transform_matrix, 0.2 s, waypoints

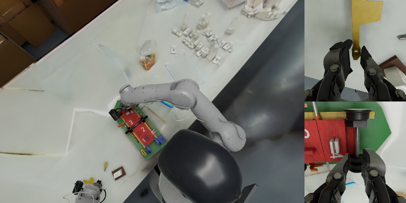R 537 -43 131, 17 19 -97, 98 -13 14, 19. L 320 421 49, 11 5 -99, 45 -89 0, 12. Camera 209 44 1186, 20 -22 -95, -74 -68 0
right matrix: 0.098 0.981 0.165 0.537 0.973 -0.129 0.191 -0.043 0.209 0.142 -0.968 0.131; gripper: 0.019
left matrix: 0.888 0.447 0.111 0.320 0.444 -0.895 0.052 0.421 0.123 0.003 -0.992 0.049; gripper: 0.012

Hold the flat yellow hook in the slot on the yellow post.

right matrix: 0.098 0.981 0.165 0.537 0.973 -0.130 0.191 -0.043 0.208 0.142 -0.968 0.131; gripper: 0.020
left matrix: 0.889 0.445 0.109 0.319 0.441 -0.896 0.054 0.421 0.121 0.000 -0.993 0.057; gripper: 0.006
